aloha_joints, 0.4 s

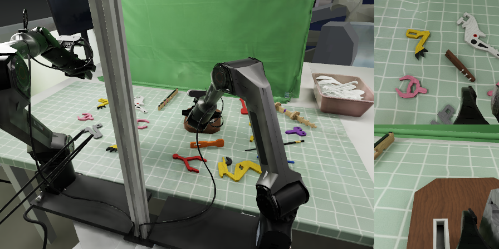R joints 45 123 -61 51 -46 -27, 440 -18 58, 92 15 -37, 16 -99 1, 33. L joints 28 55 -46 -26 42 32, 275 369 229, 74 7 -67, 10 -100 0, 22. Camera -390 -207 531, 81 25 -54, 29 -96 0
[0.493, 0.957, -0.795, -0.447, 0.735, 0.559, 0.22, 0.790, 2.155, -1.073, 0.884, -0.799, -0.471, 0.33]

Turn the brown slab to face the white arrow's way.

[0.493, 0.957, -0.795, -0.447, 0.735, 0.559, 0.22, 0.781, 2.154, -1.069, 0.869, -0.786, -0.456, 0.32]
